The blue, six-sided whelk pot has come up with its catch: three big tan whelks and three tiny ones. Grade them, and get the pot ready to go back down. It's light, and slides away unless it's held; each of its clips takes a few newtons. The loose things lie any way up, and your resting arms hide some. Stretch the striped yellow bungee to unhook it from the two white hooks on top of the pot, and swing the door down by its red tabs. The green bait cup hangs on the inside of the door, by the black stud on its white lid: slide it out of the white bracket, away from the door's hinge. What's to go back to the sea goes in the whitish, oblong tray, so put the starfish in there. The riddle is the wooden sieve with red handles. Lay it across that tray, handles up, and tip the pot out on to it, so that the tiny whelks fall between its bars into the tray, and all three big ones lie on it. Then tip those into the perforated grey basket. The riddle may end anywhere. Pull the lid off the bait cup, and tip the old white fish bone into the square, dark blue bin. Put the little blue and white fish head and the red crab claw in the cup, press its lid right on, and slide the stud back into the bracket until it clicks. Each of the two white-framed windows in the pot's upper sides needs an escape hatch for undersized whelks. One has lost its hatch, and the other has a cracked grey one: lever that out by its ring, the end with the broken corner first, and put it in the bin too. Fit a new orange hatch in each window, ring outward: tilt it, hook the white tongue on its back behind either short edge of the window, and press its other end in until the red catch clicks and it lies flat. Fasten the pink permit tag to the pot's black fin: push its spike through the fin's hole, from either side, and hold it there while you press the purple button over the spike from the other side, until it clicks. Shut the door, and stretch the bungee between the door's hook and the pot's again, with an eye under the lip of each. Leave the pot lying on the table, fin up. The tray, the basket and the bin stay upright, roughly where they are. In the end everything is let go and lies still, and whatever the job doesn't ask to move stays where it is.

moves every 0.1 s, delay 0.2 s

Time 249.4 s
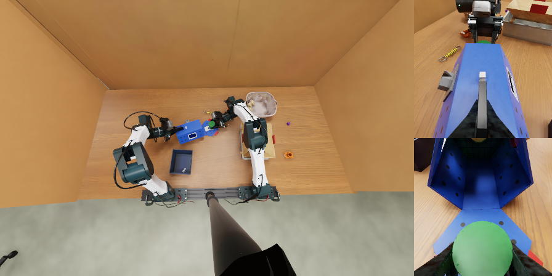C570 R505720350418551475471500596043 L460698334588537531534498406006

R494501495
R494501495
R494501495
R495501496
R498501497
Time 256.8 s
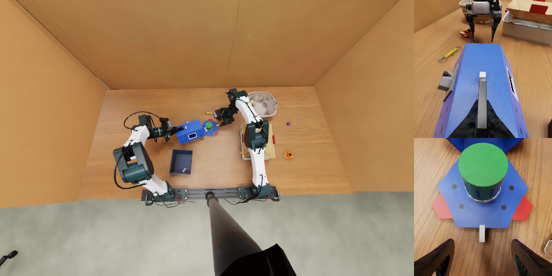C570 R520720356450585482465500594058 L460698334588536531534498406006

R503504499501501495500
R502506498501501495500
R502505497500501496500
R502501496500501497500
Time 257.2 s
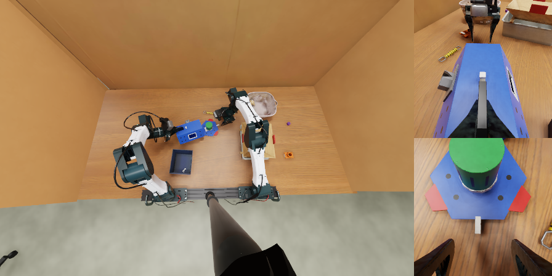C570 R521722358453587484466499594058 L460698334588536531534498406006

R500498496
R499496496
R499493497
R498493497
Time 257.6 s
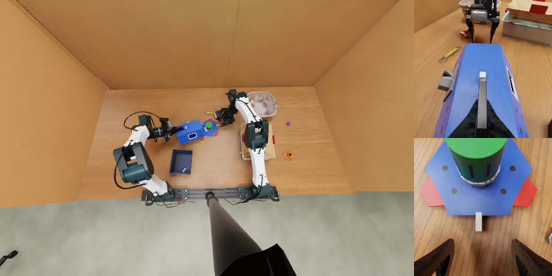C570 R522724357455588484467500594058 L460698334588536531534498406006

R498493497
R498492499
R497491501
R497494501
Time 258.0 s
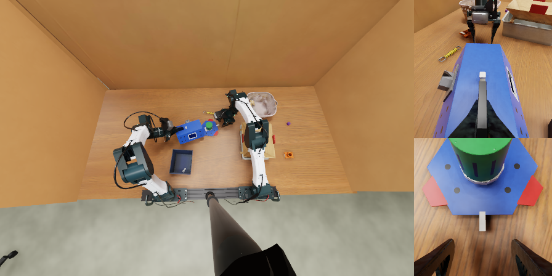C570 R523724357456588483467501594058 L460698334588536531534498406006

R497498500
hold
hold
hold
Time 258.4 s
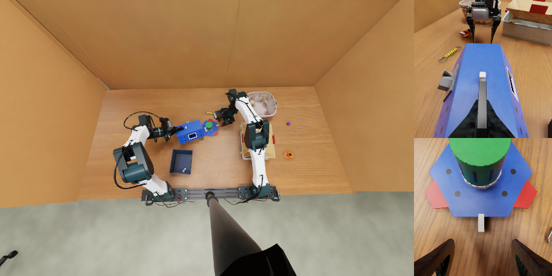C570 R522723357456588484467500594058 L460698334588536531534498406006

hold
R499503499500500500474
R497506497500500500474
R496509495500500500488
R495510494
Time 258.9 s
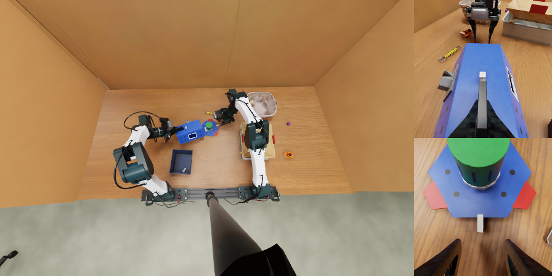C570 R521724357455588485467499594033 L460698334588536531534498406006

R496508494
R497507496
R497507496
R496507497
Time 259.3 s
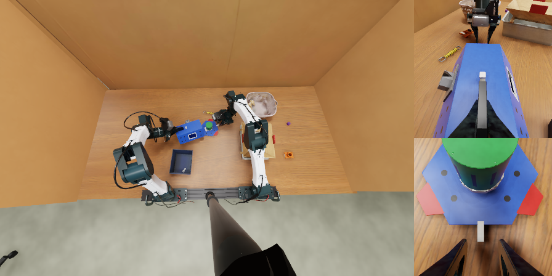C570 R520727356456588485466499594033 L460698334588536531534498406006

R496507496
R498505496
R500504497
R501503497
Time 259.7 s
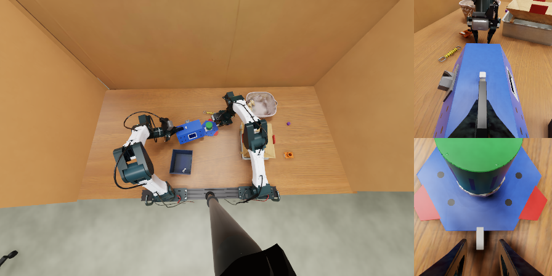C570 R519728356456588485466499594033 L460698334588536531534498406006

R501502498
R501502498
R501502498
hold
hold
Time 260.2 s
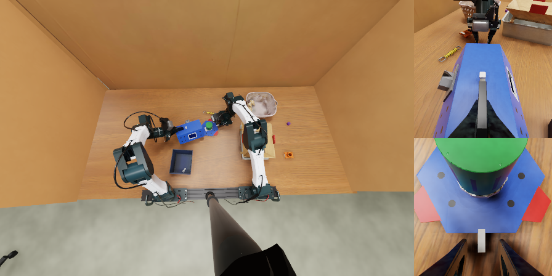C570 R519729355456588485466499594033 L460698334588536531534498406006

hold
hold
R500500500499500500495
R500500500499500500495
R500499501500500500494
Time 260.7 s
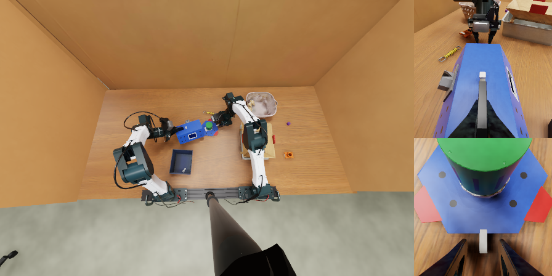C570 R519729355456588485467500594031 L460698334588536531534498406006

R499500502500500500494
R499500502500500500494
R499500502500500500494
R499500502500500500494
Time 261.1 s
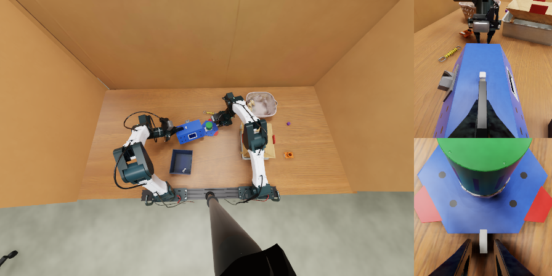C570 R519729355456588485467499594022 L460698334588536531534498406006

R500501501500500500494
R500502499499500500494
R500503499499500500494
R500503499499500500495
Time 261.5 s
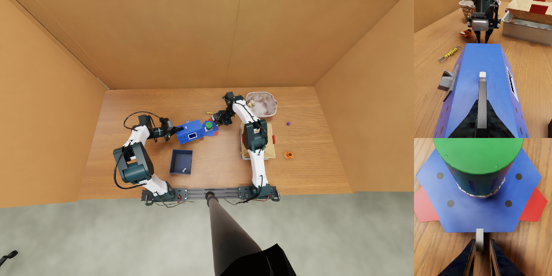C570 R519728356455588486467498594014 L460698334588536531534498406006

R500503500500500500495
R500503500500500500495
R500503500500500500495
R500503499499500500495
